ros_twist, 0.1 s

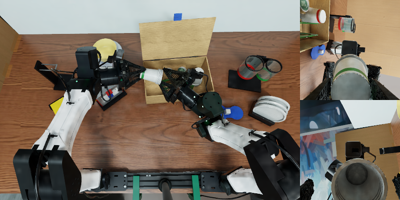R 354 5 249, 62 77 14, -4 21 -98, 77. L 365 79 258, 24 -94 -23, 10 -21 97, 39. Camera 64 34 799, 35 3 -94, 1 -100 -3

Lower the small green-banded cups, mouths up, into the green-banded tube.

right_twist: {linear: {x: -0.002, y: -0.002, z: -0.005}, angular: {x: 0.00, y: 0.00, z: 0.00}}
right_gripper: {position: 0.077}
left_twist: {linear: {x: 0.000, y: 0.000, z: 0.000}, angular: {x: 0.00, y: 0.00, z: 0.00}}
left_gripper: {position: 0.033}
